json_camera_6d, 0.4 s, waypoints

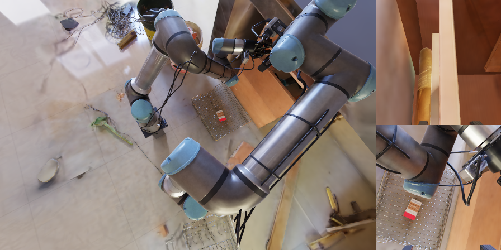R 322 -253 645, 1 6 100, 71 -70 3, 63. L 456 -405 835, 100 6 0, -1 27 96, 40. Camera 1309, 1 -27 -96
{"right": {"position": [0.322, -0.253, 0.645], "rotation": [-0.703, -0.709, 0.047, 0.711, -0.702, 0.033], "gripper": 0.063}, "left": {"position": [0.456, -0.405, 0.835], "rotation": [-0.058, 0.962, -0.268, -0.011, 0.267, 0.964], "gripper": 0.040}}

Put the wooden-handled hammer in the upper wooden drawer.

{"right": {"position": [0.322, -0.253, 0.645], "rotation": [-0.703, -0.709, 0.047, 0.711, -0.702, 0.034], "gripper": 0.062}, "left": {"position": [0.436, -0.406, 0.835], "rotation": [-0.058, 0.962, -0.267, -0.010, 0.267, 0.964], "gripper": 0.048}}
